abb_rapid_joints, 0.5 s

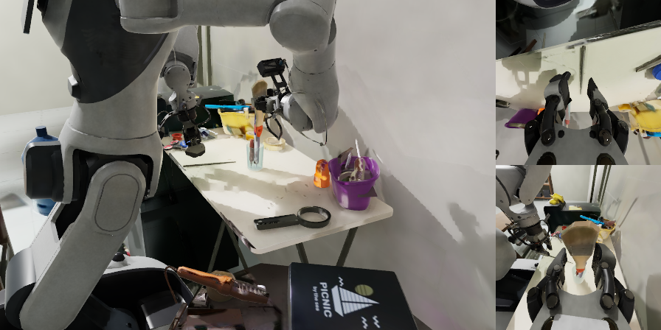R joints 10 -44 -51 -92 -41 -25 -53, 348 -54 235, -3 100 -9, 100 4 6, 47. L joints -1 -71 46 -124 105 -52 -30, 193 88 53, 15 -6 -99, 25 97 -2, 28. Camera -223 -1046 536, 43 81 -41, 88 -47 0
T_ROB_R: MoveAbsJ [9.8,-44.4,-50.9,-92.2,-40.7,-24.5,-53.0], vmax, fine, tool0;
T_ROB_R: g_MoveTo 47.5;
T_ROB_L: MoveAbsJ [-0.6,-70.5,45.6,-123.6,104.9,-52.2,-30.4], vmax, fine, tool0;
T_ROB_L: g_MoveTo 27.7;

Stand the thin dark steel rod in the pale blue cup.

T_ROB_R: g_MoveTo 28.0;
T_ROB_L: MoveAbsJ [-2.7,-75.7,49.3,-121.9,100.9,-48.6,-32.9], vmax, fine, tool0;
T_ROB_L: g_MoveTo 27.9;
